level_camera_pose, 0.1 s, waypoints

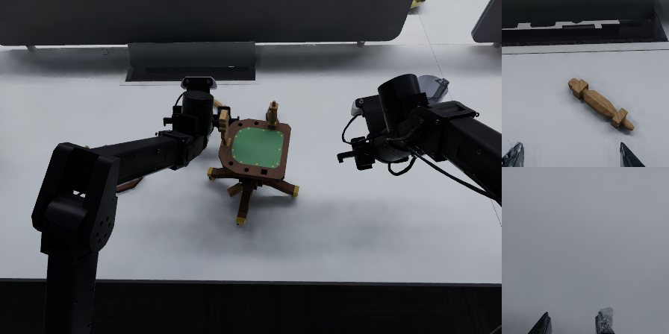R 221 603 410, -9 91 41, 98 0 21, 30. L -131 659 590, -1 51 86, 100 4 -1, 60. Camera 707, -2 84 54, 100 3 0
R555651353491591541598500521030 L467665398499551586600504499060

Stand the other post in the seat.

R555651353491591541598500521031 L470667402499551586600503499061
